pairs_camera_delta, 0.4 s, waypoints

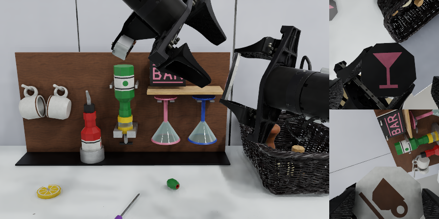R 111 -49 523, -56 -23 80, -28 96 8, 73. L 68 -80 512, 72 61 33, 33 -71 62, 96. Camera 355, 0 -96 -28

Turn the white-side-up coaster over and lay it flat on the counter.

R: position x=+2 y=-5 z=-2 rotation rx=+1.0 ry=+0.0 rz=+0.7 grip=-11 | L: position x=+3 y=+0 z=+2 rotation rx=-0.1 ry=-0.1 rz=-0.4 grip=+1
